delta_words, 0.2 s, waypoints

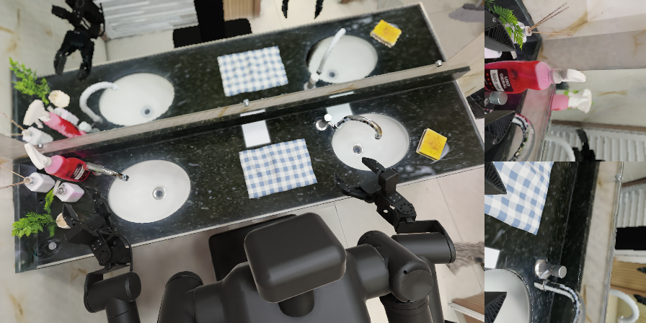R 362 875 198, -38 56 73, 88 -1 47, 108. L -522 825 80, -66 20 73, 74 1 67, 76. Camera 1029, 0 97 23, 100 0 0

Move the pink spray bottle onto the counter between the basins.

L left 48 up 15 away 43 tipaway 1 ccw 6 tipleft 1 close 6
